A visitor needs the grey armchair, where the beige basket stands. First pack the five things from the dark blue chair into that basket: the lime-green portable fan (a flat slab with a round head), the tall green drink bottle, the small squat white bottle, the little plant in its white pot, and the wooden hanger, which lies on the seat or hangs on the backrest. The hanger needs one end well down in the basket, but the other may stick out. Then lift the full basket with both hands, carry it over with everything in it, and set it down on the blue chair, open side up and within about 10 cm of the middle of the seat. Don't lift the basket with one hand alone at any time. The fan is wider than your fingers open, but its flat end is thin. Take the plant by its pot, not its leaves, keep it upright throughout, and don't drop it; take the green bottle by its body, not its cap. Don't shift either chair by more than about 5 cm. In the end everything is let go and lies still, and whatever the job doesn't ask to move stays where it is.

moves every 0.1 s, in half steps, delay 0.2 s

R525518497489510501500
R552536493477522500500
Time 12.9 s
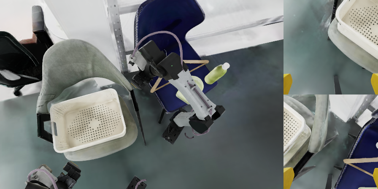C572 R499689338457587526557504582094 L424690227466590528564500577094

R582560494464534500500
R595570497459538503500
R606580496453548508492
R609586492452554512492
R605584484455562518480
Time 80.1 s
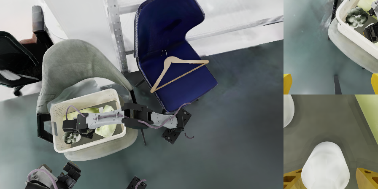C572 R429759285487599503527500596053 L424690227466590528564500577094

R563334571506520515500
R594358596507526508500
R611378615507532503500
R619392611509532502500
R622398603510532503500
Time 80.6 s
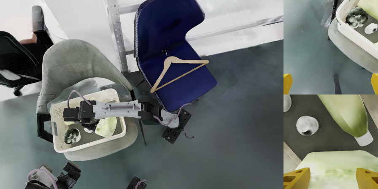C572 R442732295487599506536499593053 L424690227466590528564500577094

R632406598512530502500
R636412596513530500500
R644426593514532498495
R647436592516536500495
R639448604517552508500
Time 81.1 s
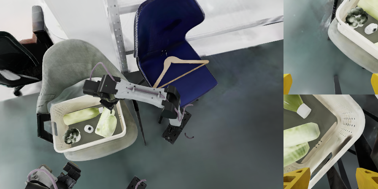C572 R468716317494599513557493582052 L424690227466590528564500577094

R628454616521568519500
R602466616517582529500
R584474609514590534500
R578494601508596535500
R579510597502600535500
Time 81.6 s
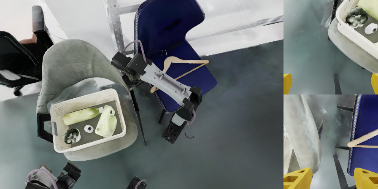C572 R494709341493597524588495548049 L424690227466590528564500577094

R592550587487598526500
R601582581476594517500
R605606564464580510500
R604618550459568506500
R592608536463554504500
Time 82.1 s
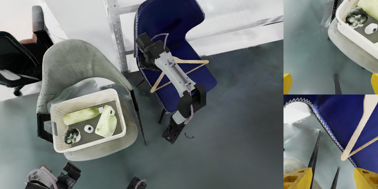C572 R514720363496597524598508482049 L424690227466590528564500577094

R582598532469544503500
R552580521479530504500
R531570512487518503500
R510536503496508502500
R503510500
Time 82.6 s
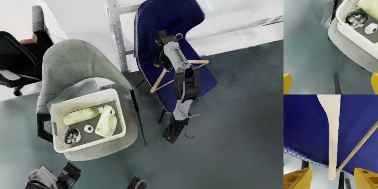C572 R534744371502600500586499448049 L424690227466590528564500577094

hold
R500494503
R500494503
R500494503
R500494503
R500494503
R500494503
R500494503
R500496503
R499496502
R499496502
R500496500
R500496500
R502528501
R505560504498502499500
R508582493
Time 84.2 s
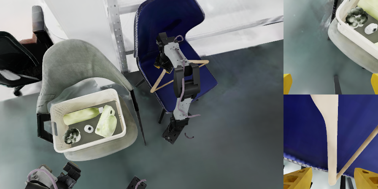C572 R534748372500600499584499446049 L424690227466590528564500577094

R507592488493500497500
R505586484493498497500
R503572484494498498500
R503556487494498498500
R501546486494498498500
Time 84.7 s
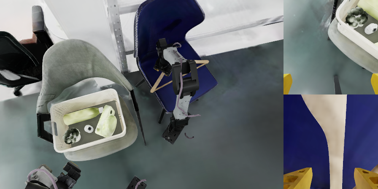C572 R534762373500600502584501445049 L424690227466590528564500577094

R503532487494498498500
R503520487494498498500
R502514488494498498500
R502514491
R502514491
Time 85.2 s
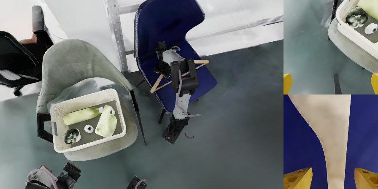C572 R534767373500600501584501445049 L424690227466590528564500577094

R502514491
R502512491
R502512491
R501510493
R501508493
R501508493
R501508493
R501508493
R501508493
R501506493
R501504496
hold
